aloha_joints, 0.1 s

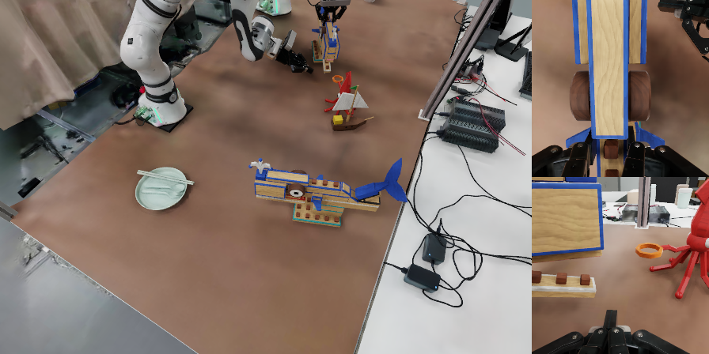R joints 31 37 29 -124 -128 118 149, 442 -27 68, 88 22 -42, 25 -97 0, 0. L joints -50 12 9 -117 0 125 19, 435 155 194, -1 5 -100, -87 -49 -1, 33. Camera 838 -1160 901, -28 50 -82, 88 48 -1
[-0.877, 0.202, 0.149, -2.039, 0.006, 2.189, 0.340, 0.37, 0.540, 0.649, 0.505, -2.167, -2.242, 2.057, 2.594, 0.00]

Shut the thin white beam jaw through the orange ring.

[-0.872, 0.259, 0.145, -1.975, -0.038, 2.228, 0.311, 0.00, 0.539, 0.649, 0.506, -2.166, -2.242, 2.057, 2.591, 0.00]
